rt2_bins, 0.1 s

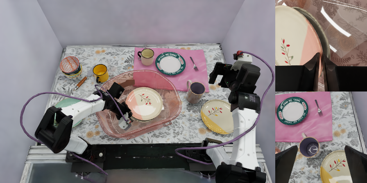R 298 -351 285, 91 -6 -41, -10 -99 -8, 91. L 202 76 66, -14 -63 -77, -54 70 -47, 5. Camera -186 20 958, 51 2 -86, 0 -100 -2

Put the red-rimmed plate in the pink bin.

0 128 128 128 128 128 128 2 128 128 128 128 128 128 255
